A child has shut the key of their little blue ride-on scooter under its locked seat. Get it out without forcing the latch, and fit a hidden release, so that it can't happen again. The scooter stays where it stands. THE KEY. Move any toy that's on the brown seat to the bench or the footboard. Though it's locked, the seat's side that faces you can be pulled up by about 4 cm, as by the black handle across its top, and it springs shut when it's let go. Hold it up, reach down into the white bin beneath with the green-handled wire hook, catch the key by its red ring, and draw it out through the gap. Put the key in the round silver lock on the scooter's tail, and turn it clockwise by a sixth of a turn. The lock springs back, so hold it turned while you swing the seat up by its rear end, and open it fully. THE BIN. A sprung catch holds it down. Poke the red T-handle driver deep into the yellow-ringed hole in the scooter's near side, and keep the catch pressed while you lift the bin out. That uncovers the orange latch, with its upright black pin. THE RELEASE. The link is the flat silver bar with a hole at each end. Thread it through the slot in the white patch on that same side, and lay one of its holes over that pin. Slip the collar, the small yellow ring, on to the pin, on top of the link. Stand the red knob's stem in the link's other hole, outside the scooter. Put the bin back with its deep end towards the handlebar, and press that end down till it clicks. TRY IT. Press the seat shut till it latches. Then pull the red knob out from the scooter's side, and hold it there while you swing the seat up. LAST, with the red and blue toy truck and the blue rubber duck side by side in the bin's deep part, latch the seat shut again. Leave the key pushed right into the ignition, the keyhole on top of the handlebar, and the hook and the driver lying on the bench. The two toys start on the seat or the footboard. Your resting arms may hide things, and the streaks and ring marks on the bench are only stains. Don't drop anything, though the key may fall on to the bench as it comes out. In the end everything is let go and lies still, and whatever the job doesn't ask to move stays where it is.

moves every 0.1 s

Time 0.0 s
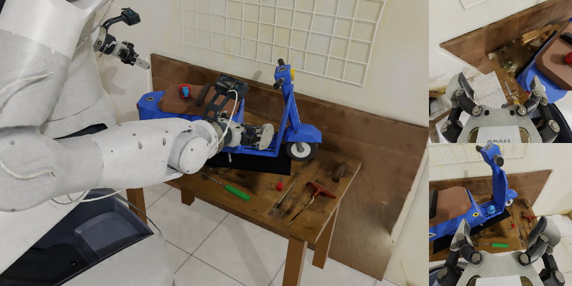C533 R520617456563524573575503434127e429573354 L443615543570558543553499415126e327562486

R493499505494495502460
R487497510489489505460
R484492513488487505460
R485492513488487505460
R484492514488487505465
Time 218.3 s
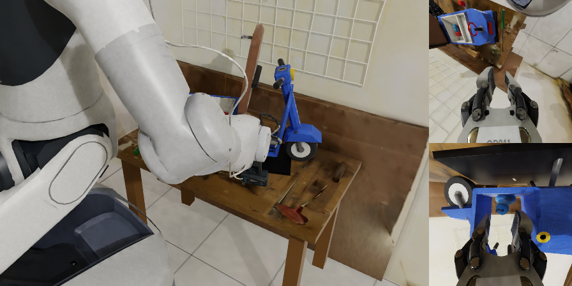C533 R530648484525549584404500529047e486574370 L416596539537590478411542519020e323504537

R501504506
R501505506
R501506507
R501505506
R501504505
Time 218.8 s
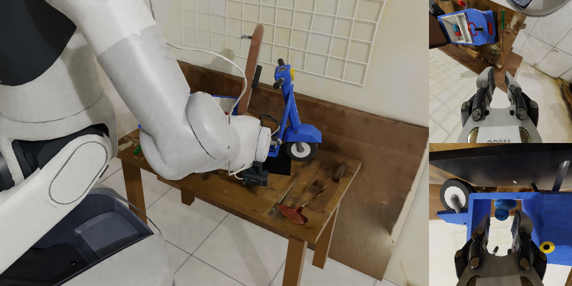C533 R530650487525549584404500529047e486575373 L416596539537590478411542519020e323504537

R501504506
R501504505
R500503503
hold
hold
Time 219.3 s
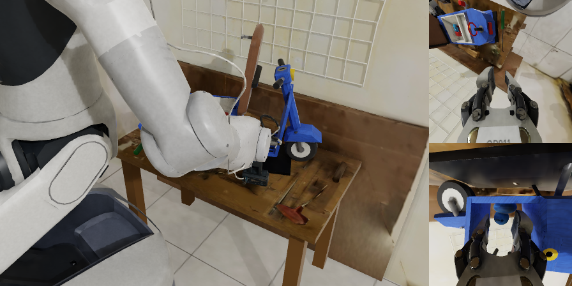C533 R531652489525549584404500529047e486576376 L416596539537590478411542519020e323504537

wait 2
R500500500495500502500
R499500500490501503500
R501496502488501503500
R499496502488501504500
R500495502489502504500
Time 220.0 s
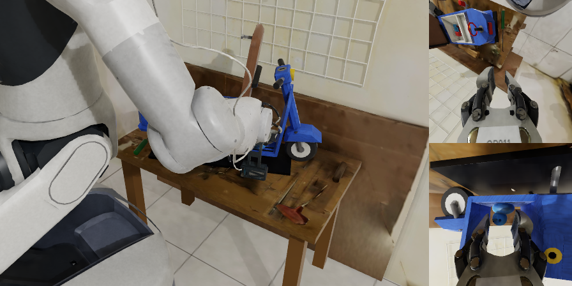C533 R530652488523566572405500531047e488575377 L416596539537590478411542519020e323504537

R500496501489502504500
R500496502494501502500
R500496504
hold
hold
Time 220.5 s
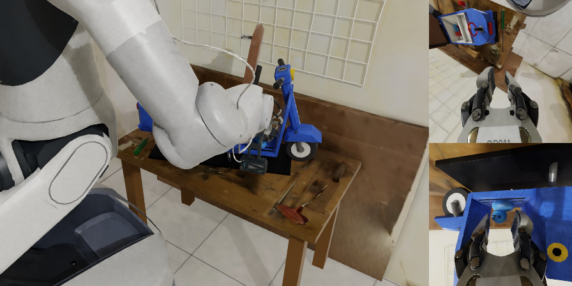C533 R530651489522572566405500532047e490574379 L416596539537590478411542519020e323504537

hold
hold
R500500499500500500462
R500500500500500500462
R500500500500500500475
R500500500500500500487
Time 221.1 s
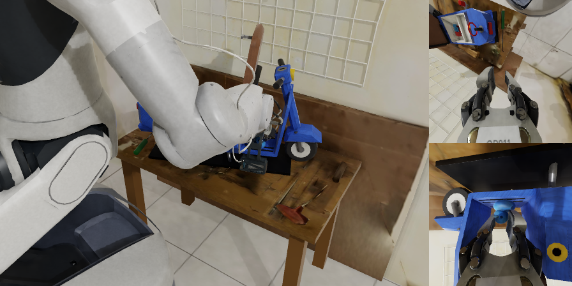C533 R530652489522572566405500532023e490574379 L416596539537590478411542519020e323504537

R500500500500500500487
R500500500500500500487
R500494498
R499489497
R498486485
R495487474
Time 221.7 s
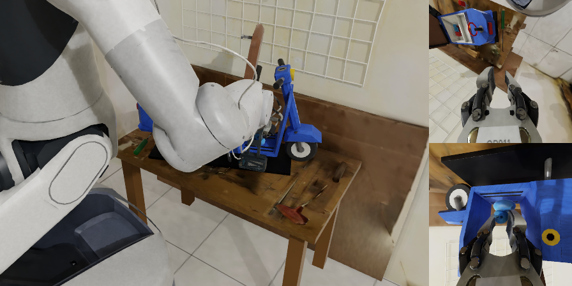C533 R529647485522572566405500532023e490572374 L416596539537590478411542519020e323504537

R494488467
R493487468
R494487469
R493487469e494486469
R490486473500499500490e494486472
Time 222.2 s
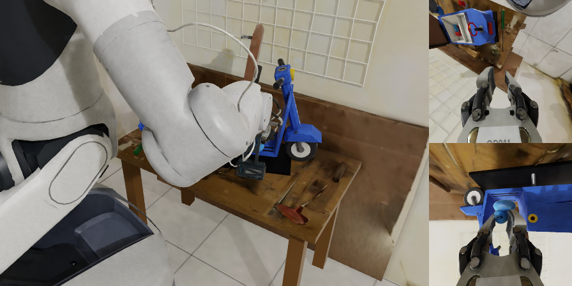C533 R526641469522572566405500532023e490565358 L416596539537590478411542519020e323504537

R486484478500498500490
R474477492500494500490
R462471504500490500490
R458468513501489500490
R458469514500489499490
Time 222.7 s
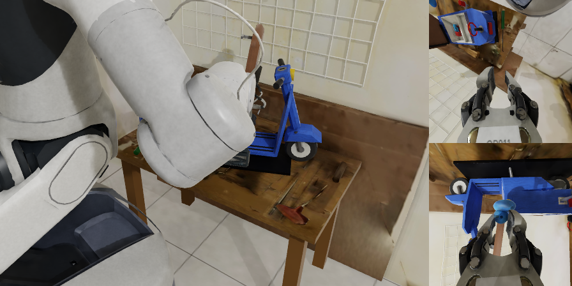C533 R510628469513572568402500519023e490560352 L416596539537590478411542519020e323504537

R466476520500490500490
R475481526501492500490e496516515
R482486525501494499490e495518516
R485487528501494500490
R487489532501494500490
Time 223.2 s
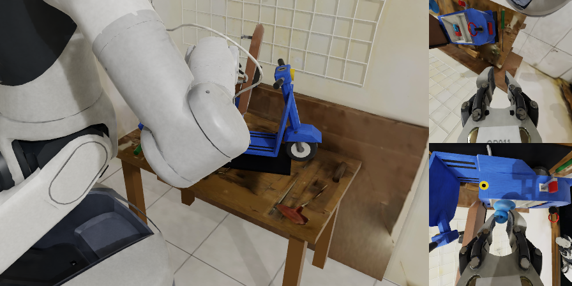C533 R498621481503572569400500505023e490566359 L416596539537590478411542519020e323504537

R488490534501494500490
R487492534501494500490
R487492534501495499490
R487492533500494500490
R490499525500495500490
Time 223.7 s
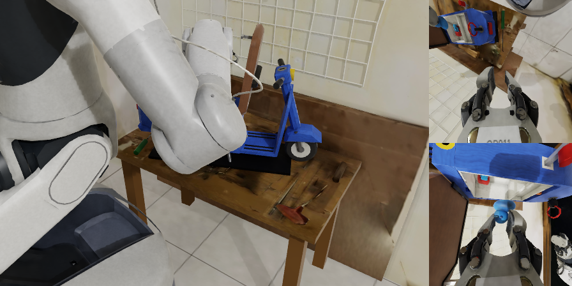C533 R491617498496572569400500495023e490573374 L416596539537590478411542519020e323504537

R496506518e493509517
R497521511e489510511
R499529508
R500522502
R499518501
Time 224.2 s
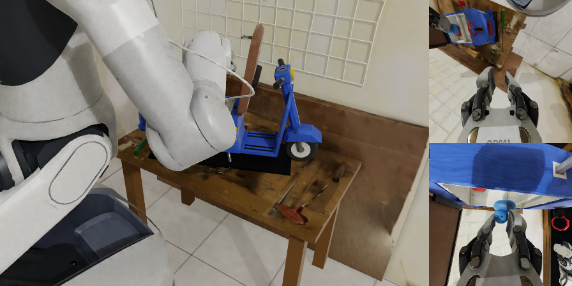C533 R491625502496572569400500494023e487576380 L416596539537590478411542519020e323504537

R499518504
R498520503
R498515502
R499512501
R500510501
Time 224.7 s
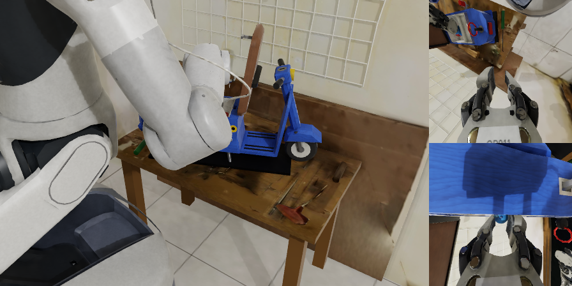C533 R490633504496572569400500494023e485578382 L416596539537590478411542519020e323504537

R499509501
R499506501
R499506501
R500507501
R500508501
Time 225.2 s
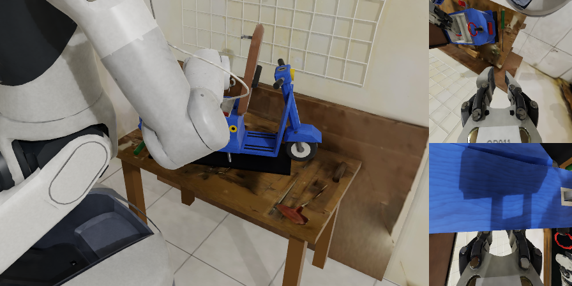C533 R490636505496572569400500494023e485578383 L416596539537590478411542519020e323504537

R499505500
R499502500
hold
hold
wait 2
R500500500500499500517
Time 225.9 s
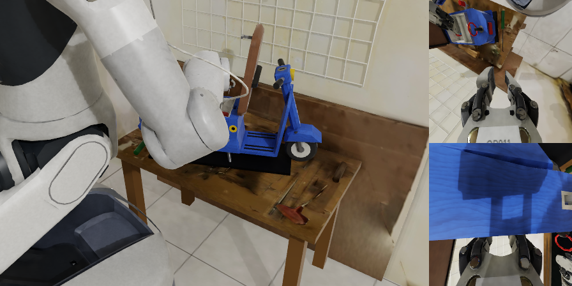C533 R490637505496572569400500494025e485578383 L416596539537590478411542519020e323504537

R500500500500499500518
R501500500500500500513
hold
hold
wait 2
R501487497
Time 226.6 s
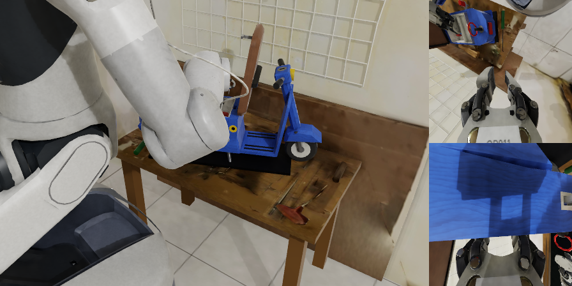C533 R490637505495572569400500493039e485578383 L416596539537590478411542519020e323504537

R501473494
R502465494
R501465494
R501468492
R502471490501500499500e500498489
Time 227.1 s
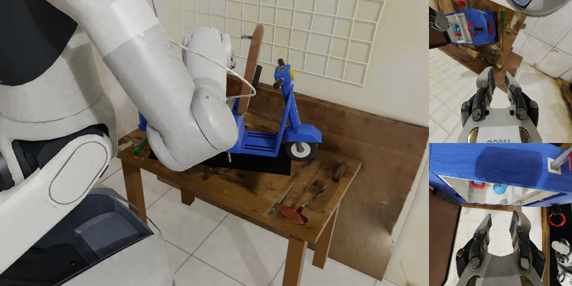C533 R490621501495572569400500493039e488575378 L416596539537590478411542519020e323504537

R504479479502498493500e499494477
R504485470503495488500
R502492472501495490500
R501492472501496490500
R502490468502495488500
